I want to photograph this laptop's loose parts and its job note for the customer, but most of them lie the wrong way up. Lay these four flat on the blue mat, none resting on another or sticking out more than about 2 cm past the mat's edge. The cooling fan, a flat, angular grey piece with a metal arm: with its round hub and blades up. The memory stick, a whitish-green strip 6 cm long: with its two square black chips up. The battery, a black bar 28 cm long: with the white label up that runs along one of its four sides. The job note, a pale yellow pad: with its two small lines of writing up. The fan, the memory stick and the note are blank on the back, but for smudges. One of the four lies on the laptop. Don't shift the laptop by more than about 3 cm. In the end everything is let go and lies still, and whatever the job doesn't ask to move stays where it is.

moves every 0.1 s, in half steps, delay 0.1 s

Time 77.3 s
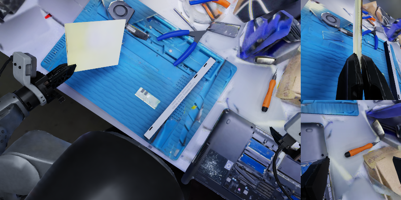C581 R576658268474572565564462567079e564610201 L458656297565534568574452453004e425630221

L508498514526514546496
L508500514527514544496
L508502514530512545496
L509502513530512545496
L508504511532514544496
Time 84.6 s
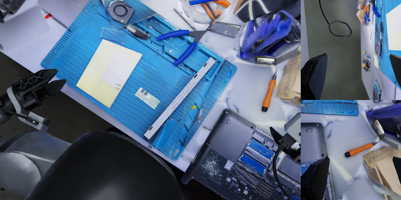C581 R576658268474572565564462567079e564610201 L451656291585506552495600497079e413619237

L492504499
L492504499
L490504497
L490504497
L492502499
L493502497
L493502497
L493502497
L493502497
L493502497
L494502499
L496502498
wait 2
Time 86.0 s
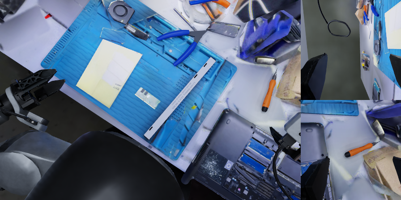C581 R576658268474572565564462567079e564610201 L450657290585507552494600496079e413619237

hold
hold
hold
hold
hold
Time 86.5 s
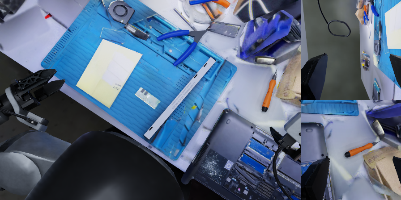C581 R576658268474572565564462567079e564610201 L450657290585507552494600496079e413619237

done
